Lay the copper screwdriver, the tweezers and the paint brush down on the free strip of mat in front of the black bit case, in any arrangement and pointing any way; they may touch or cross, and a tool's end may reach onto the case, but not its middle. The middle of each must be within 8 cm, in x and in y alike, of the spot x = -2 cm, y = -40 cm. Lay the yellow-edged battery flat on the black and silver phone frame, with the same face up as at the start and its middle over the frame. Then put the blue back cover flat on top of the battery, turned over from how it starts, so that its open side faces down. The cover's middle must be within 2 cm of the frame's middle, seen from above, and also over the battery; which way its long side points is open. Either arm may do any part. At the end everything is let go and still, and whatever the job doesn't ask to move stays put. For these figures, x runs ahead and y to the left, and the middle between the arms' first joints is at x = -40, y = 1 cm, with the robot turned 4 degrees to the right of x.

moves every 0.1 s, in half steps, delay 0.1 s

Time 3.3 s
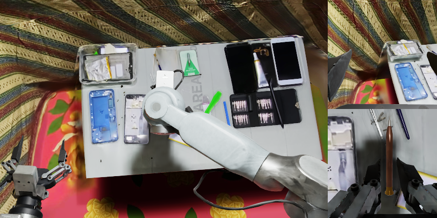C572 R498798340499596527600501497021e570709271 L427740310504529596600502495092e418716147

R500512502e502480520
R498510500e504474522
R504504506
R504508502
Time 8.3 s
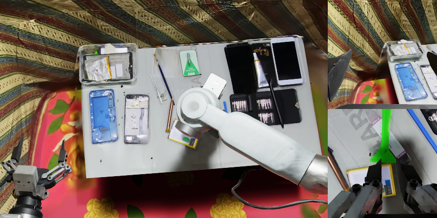C572 R522788334510597524589502454019e588699269 L427740310504529596600502495092e418716147

R416508525500458498500
R425516520500462498500
R437522517502468500500
R461522511500480500500
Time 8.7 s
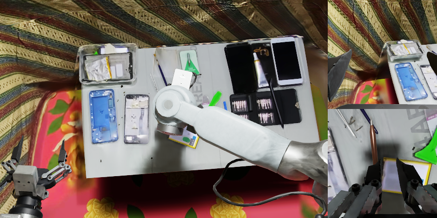C572 R505790337503597526598502481019e579697276 L427740310504529596600502495092e418716147

R477520508500488498500
R491510509
R498504502
R504500502
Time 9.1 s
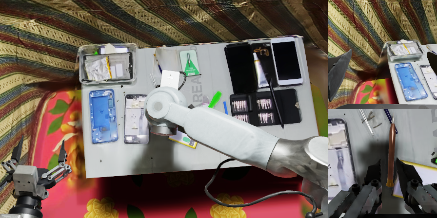C572 R500793338501597526599502489019e575698278 L427740310504529596600502495092e418716147

R504500502
R504500502
R504500502
R502500504
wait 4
R500508502500502500500
R502516504500504500500
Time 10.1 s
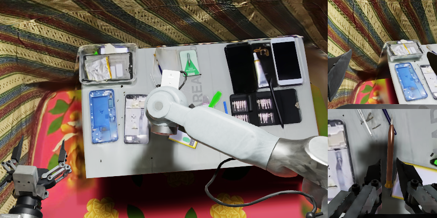C572 R501793339501596526599502489019e575698278 L427740310504529596600502495092e418716147

R502530504500506500500
R504540504498506500500
R504534500
R506520501
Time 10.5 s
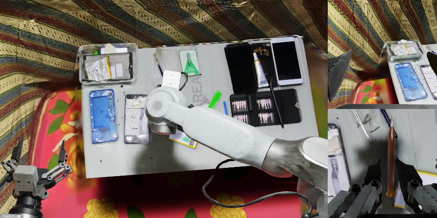C572 R501799340502596526599502486019e573700278 L427740310504529596600502495092e418716147

R502512498500500500493
R500510496500500500493
R498508494500500500482
R498506496500502500486
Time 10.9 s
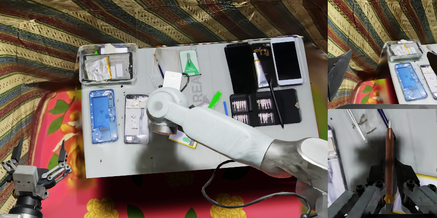C572 R502801341502596526599502486012e572700277 L427740310504529596600502495092e418716147

R498500496498502500492
R500498496498500500492
R500484496500500500492
R500470498
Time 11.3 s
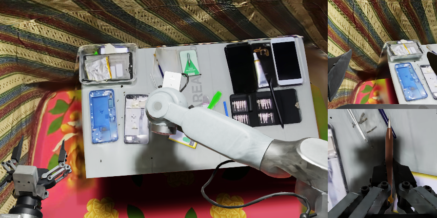C572 R502800340503597526599501485009e572700277 L427740310504529596600502495092e418716147

R496464502
R496466502
R498482500
R498492500
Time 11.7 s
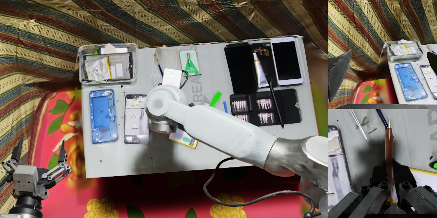C572 R502795340503596526599501486009e574698278 L427740310504529596600502495092e418716147

Re500492506
hold
hold
hold
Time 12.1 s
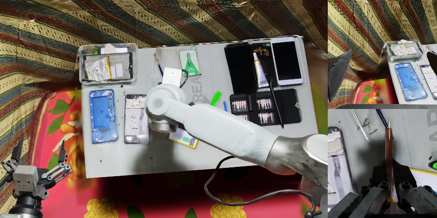C572 R502794340503596526599501485009e575697279 L427740310504529596600502495092e418716147

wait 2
R512494495498504500492
R525488492498506500492
R561476487500526500492
R587468479502544500492
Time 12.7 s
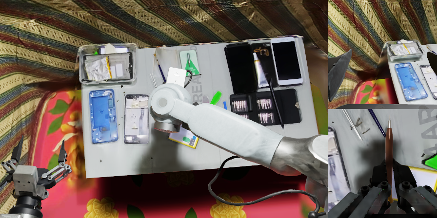C572 R504793339503597525599501483009e576697278 L427740310504529596600502495092e418716147

R610476469500554500492
R619486462500560502492
R629494463500562500492
R627498461500562500492
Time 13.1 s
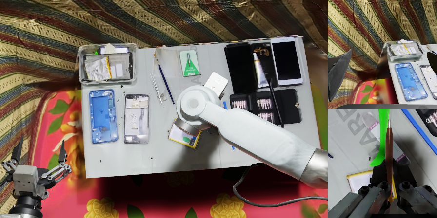C572 R526788334513596523585502447009e590696270 L427740310504529596600502495092e418716147

R625500463500562500492e563476457
R627502463498560500492e559472457
R612516473500552500492
R594530476500546500492
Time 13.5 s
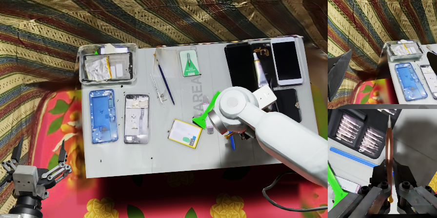C572 R554789326522597514548502412009e603692260 L427740310504529596600502495092e418716147

R565552481500528500492
R543562490500512498492
R519550490
R505530494
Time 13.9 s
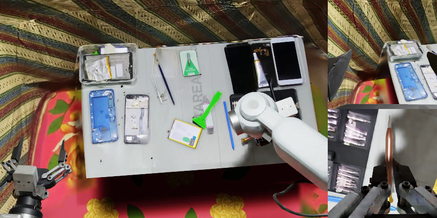C572 R566798324524596510532502405009e606693255 L427740310504529596600502495092e418716147

R500514498500498502514e500494506
R500506498500498500510e503490508
R504498502500500498508
hold
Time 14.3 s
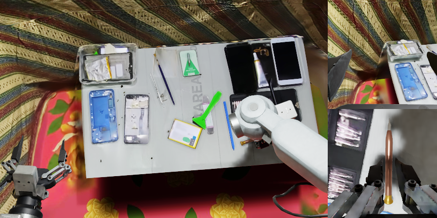C572 R567801323524597510533502405017e606693256 L427740310504529596600502495092e418716147

hold
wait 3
R500486500
R500470500
R483448511500486500500
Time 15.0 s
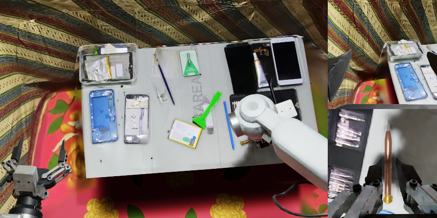C572 R567799323524597509532501405018e606692256 L427740310504529596600502495092e418716147

R466436521500474502500
R431448538502456502500
R410466548502444500500
R384486552500436500500
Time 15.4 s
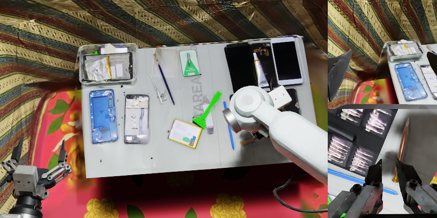C572 R558789328521597515553501415018e605689260 L427740310504529596600502495092e418716147

R380494558500434500500
R381500560500432500500e441496561
R385500562502432500500e439492557
R387498564502434500500
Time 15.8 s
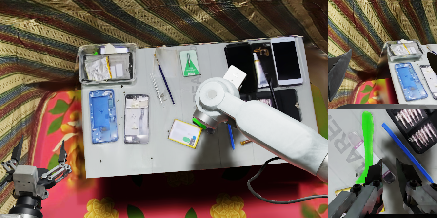C572 R536788338513597522584501446018e595690270 L427740310504529596600502495092e418716147

R387500560500434500500
R387502562500434498500
R391504561502434498500
R400514556502442500500
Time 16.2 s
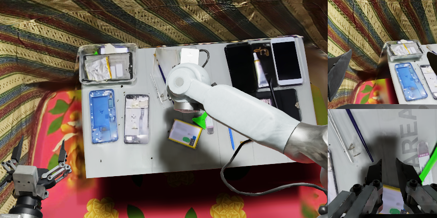C572 R508788351498597526600502499018e578688282 L427740310504529596600502495092e418716147

R416526551500450498500
R449528534500472498500
R474524522500490498500
R495516510e473480516
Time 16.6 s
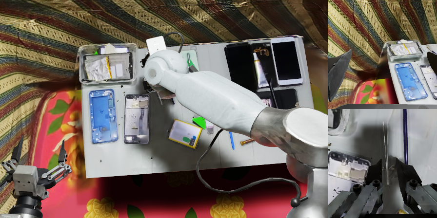C572 R492792360490596525596502529018e564686288 L427740310504529596600502495092e418716147

R498506502e487478513
R506498505
hold
hold
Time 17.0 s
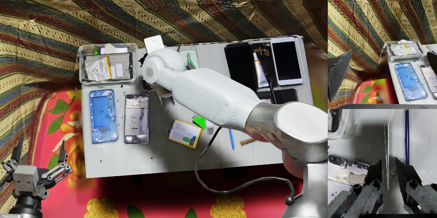C572 R492793360491596525595501530018e561684290 L427740310504529596600502495092e418716147

hold
R500510498
R500520496500496500500
R498532496500494500500
R498540498498494498500e473490510
R500532500e473482512
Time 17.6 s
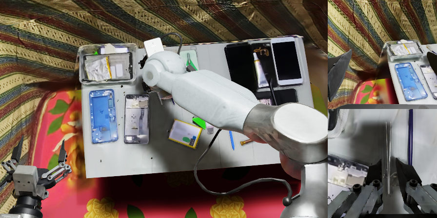C572 R491798360490596524595502532018e560685290 L427740310504529596600502495092e418716147

R507516509
R505508508502500500491
R500508502500500500491
R500506498500500500484e491484509
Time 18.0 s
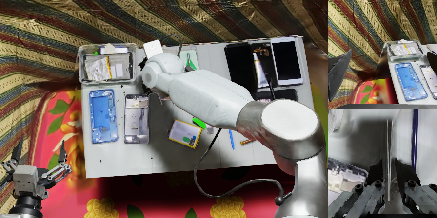C572 R491801361490596524594501533013e556683292 L427740310504529596600502495092e418716147

R500506496500500500489e489478511
R502500498
R502496498
R500484496
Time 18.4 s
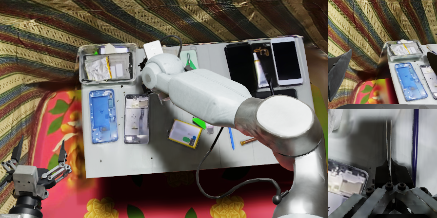C572 R491801361490596525594501533004e555680293 L427740310504529596600502495092e418716147

R500470498
R500466500e507466509
R498468500e505462512
R502482502
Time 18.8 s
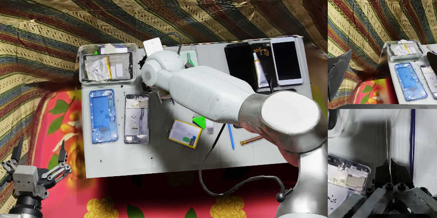C572 R491797361490597524595502533004e557677294 L427740310504529596600502495092e418716147

R502494500
hold
hold
hold
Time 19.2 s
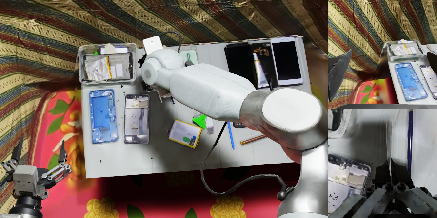C572 R491795361490596524594501533004e558674294 L427740310504529596600502495092e418716147

hold
R511492493500504500497
R521486486
R550474470500524500497
R570466454500542502497
R591474436498554502497
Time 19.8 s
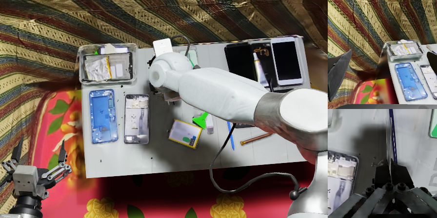C572 R498792358493596526597500524004e563672294 L427740310504529596600502495092e418716147

R598484428498560502497
R604494421498562502497
R606500419498562502497
R606502421498562502497e587530437
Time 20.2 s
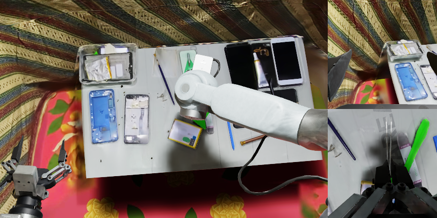C572 R522788344506596526597501474004e585672285 L427740310504529596600502495092e418716147

R606502423500564502497e582536429
R608504423500566502497
R606502425498564502497
R608500427498564502497
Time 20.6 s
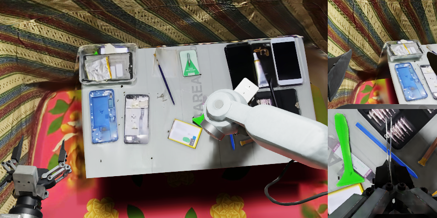C572 R543788331516596522577501436004e599676274 L427740310504529596600502495092e418716147

R612502428500564500497e563516416
R601518435500552500497e553526417
R587536441500542502497
R557552459500524502497
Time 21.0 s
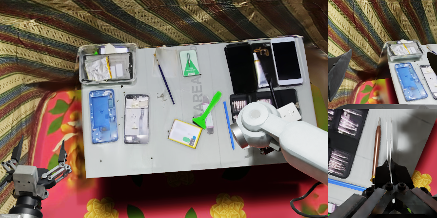C572 R565789317524596513542502409004e612678258 L427740310504529596600502495092e418716147

R536562477498506500497
R515548489e494544476
R507532493e494542476
R496514496500502502515
